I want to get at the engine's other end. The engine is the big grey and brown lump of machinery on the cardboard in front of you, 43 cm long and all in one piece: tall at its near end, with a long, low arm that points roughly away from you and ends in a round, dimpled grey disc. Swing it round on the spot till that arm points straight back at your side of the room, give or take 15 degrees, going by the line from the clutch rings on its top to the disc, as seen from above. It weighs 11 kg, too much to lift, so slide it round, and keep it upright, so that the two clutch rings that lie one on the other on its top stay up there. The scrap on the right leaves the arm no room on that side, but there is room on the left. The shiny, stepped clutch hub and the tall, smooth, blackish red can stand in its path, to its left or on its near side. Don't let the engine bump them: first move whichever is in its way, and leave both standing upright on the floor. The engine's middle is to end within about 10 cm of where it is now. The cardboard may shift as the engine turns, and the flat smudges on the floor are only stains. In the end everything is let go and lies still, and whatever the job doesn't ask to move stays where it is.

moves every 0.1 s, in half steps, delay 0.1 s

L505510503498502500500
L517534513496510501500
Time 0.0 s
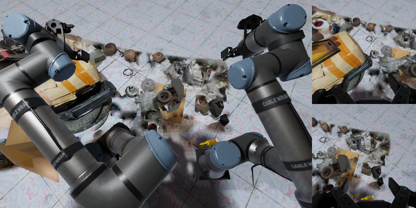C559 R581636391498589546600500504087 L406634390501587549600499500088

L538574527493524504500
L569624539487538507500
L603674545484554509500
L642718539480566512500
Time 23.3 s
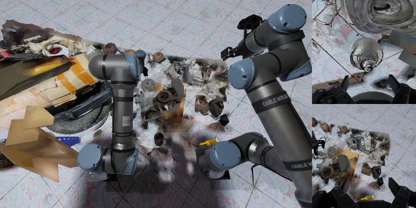C559 R581636391498589546600500504087 L439773462465593487534500406088

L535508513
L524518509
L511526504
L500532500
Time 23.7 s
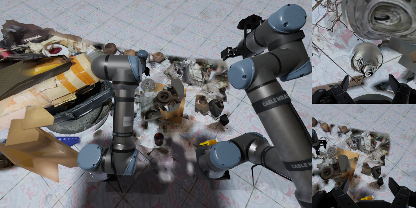C559 R581636391498589546600500504087 L443774463465593487534500406088

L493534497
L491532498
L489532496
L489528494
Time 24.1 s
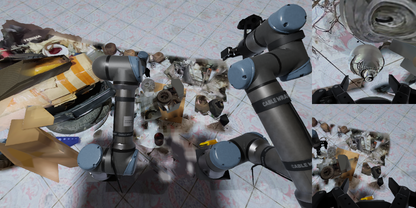C559 R581636391498589546600500504087 L443778463465593487534500406088

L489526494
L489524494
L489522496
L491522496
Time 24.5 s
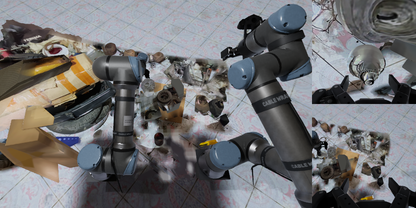C559 R581636391498589546600500504087 L442781463465593487534500406088

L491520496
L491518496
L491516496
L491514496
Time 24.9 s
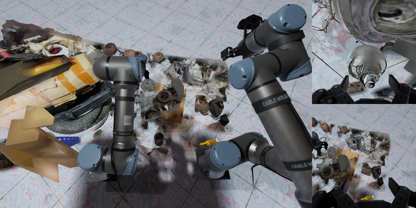C559 R581636391498589546600500504087 L441783463465593487534500406088

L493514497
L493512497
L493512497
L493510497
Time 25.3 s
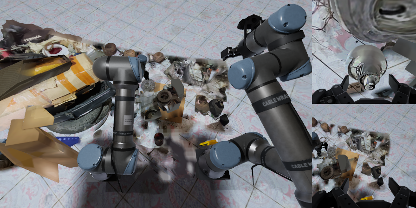C559 R581636391498589546600500504087 L441784462465593487534500406088

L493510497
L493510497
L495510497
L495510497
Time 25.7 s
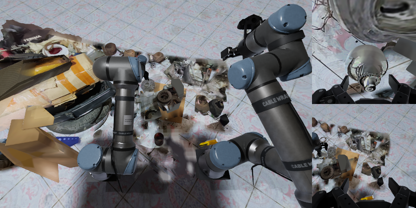C559 R581636391498589546600500504087 L440785462465593487534500406088

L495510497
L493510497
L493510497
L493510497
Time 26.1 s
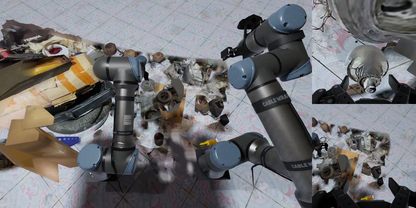C559 R581636391498589546600500504087 L440786462465593487534500406088

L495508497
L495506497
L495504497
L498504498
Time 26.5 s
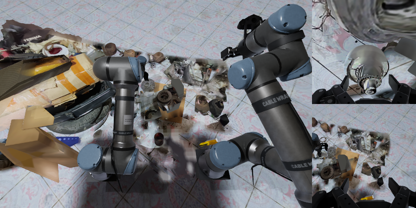C559 R581636391498589546600500504087 L439787462465593487534500406088

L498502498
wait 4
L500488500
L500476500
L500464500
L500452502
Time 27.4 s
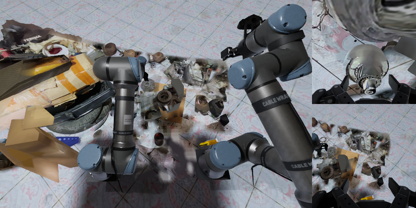C559 R581636391498589546600500504087 L439787461465593487534499406088

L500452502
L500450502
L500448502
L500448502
